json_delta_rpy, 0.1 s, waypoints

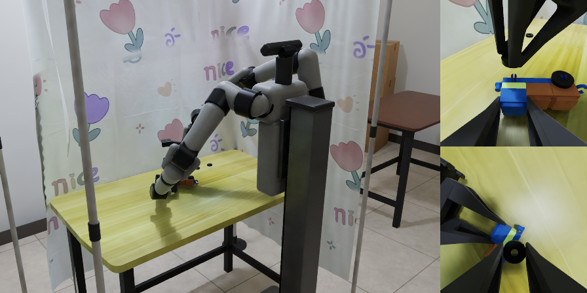R 464 130 82, 19 34 -92, 86 -51 -1, 25. L 445 162 33, 48 -84 -25, -87 -49 -1, 30. Camera -1048 1182 848, 71 -61 -34, -65 -76 0

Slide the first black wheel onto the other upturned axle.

{"right": {"position": {"x": -0.8, "y": 1.2, "z": -3.7}, "rotation": {"roll": -0.6, "pitch": 0.2, "yaw": 0.1}, "grip": 0.00}, "left": {"position": {"x": 0.2, "y": -0.1, "z": 0.4}, "rotation": {"roll": 0.1, "pitch": 0.6, "yaw": 0.0}, "grip": 0.00}}
